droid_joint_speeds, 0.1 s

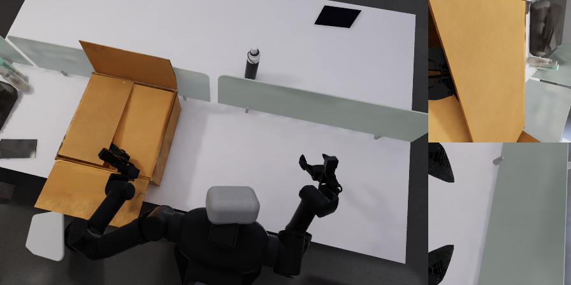R joints -3 -7 -18 -133 36 71 68, 477 -335 237, 77 23 -60, 26 -96 -3, 92. L joints 62 52 33 -125 88 -19 61, 296 648 221, 46 74 -49, 88 -43 18, 0. Camera 12 3 1624, 29 9 -95, 23 -97 -3

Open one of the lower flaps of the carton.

[0.00, 0.00, 0.00, 0.00, 0.00, 0.00, 0.00, 0.00, 0.31, -0.04, 0.51, -0.15, -0.06, 0.26, 0.06, 1.00]
